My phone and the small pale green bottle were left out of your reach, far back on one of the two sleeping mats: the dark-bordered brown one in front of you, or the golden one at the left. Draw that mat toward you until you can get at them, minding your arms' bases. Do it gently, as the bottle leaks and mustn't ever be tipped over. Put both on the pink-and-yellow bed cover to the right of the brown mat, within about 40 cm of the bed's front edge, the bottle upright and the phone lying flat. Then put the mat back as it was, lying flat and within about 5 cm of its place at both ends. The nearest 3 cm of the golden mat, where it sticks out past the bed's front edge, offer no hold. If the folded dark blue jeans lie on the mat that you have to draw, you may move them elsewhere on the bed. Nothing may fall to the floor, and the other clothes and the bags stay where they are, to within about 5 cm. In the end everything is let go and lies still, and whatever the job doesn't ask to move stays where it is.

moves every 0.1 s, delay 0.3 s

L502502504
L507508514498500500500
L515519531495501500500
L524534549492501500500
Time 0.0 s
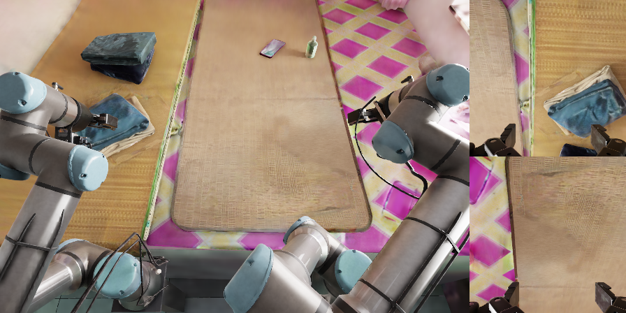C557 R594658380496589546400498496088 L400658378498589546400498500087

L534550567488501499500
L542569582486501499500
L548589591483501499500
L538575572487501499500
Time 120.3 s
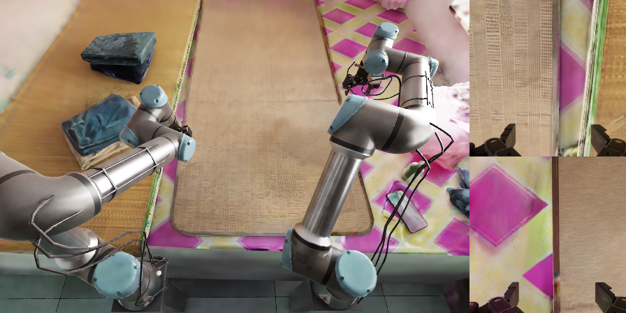C557 R635728476500600499400500502088 L438727414501598518400500502087

hold
hold
hold
hold
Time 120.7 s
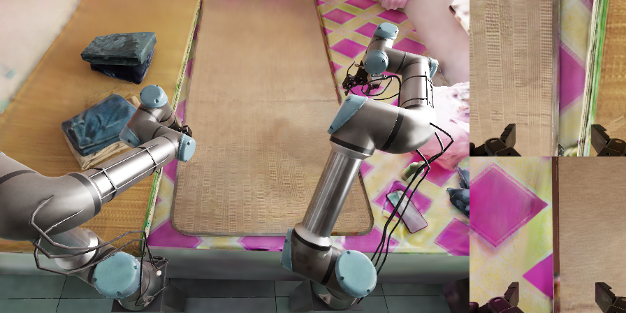C557 R635728476500600499400500502088 L438727414501598518400500502087

done
